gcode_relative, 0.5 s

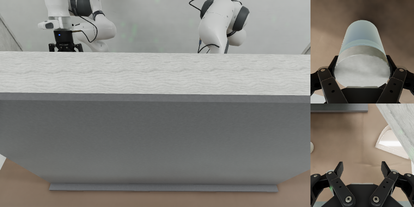R 374 -447 273, 47 0 -88, 0 -100 0, 87. L 565 15 109, -20 -14 -97, 61 -79 -1, 77. Camera 1055 -30 879, -60 0 -80, -1 100 1

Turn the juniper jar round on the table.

T1 G91 G1 X0.0 Y0.0 Z0.0 A0.0 B0.0 C0.0 S87.6
T2 G91 G1 X0.7 Y1.1 Z0.5 A0.0 B-0.2 C-0.2 S36.0
